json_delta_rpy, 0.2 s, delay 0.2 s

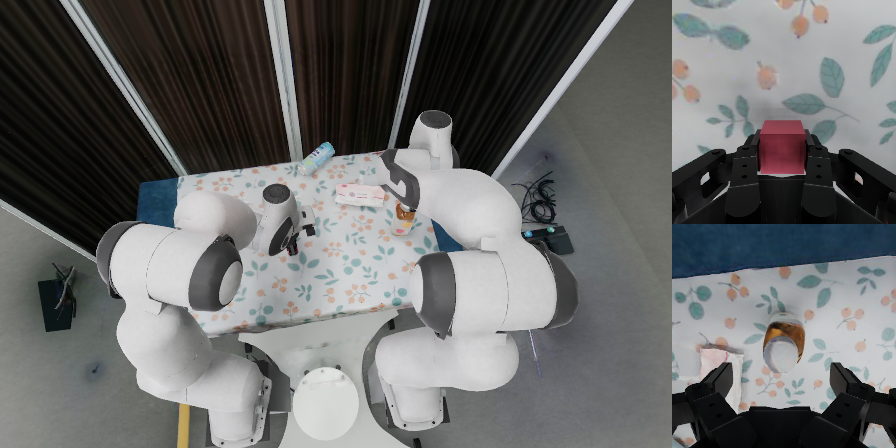R 467 -299 225, 0 0 -100, -100 5 0, 85. L 409 79 65, 0 0 -100, -98 -19 0, 32. Camera -92 -37 1173, 46 -3 -89, -8 -100 -1

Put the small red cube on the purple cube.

{"right": {"grip": 0.99}, "left": {"position": {"x": -9.1, "y": 50.2, "z": 28.4}, "rotation": {"roll": -0.2, "pitch": 0.2, "yaw": -2.5}, "grip": 0.00}}
